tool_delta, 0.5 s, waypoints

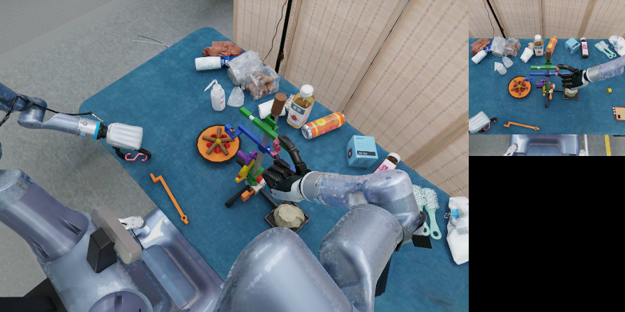R 105 547 307, -19 -1 98, -1 100 0, 77, tips -12 83 133, -22 146 145, -24 79 88, -41 80 80, -57 82 66. L -347 837 433, -1 97 -26, 100 0 -1, 77, tips 4 84 137, 18 147 151, 19 78 80, 37 82 73, 54 83 64. Camera 850, 0 89 46, 100 0 0

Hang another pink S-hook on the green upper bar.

R500497494500500500519t499497503i500505499r500500500l500500500 L480544459498497502456t500500500
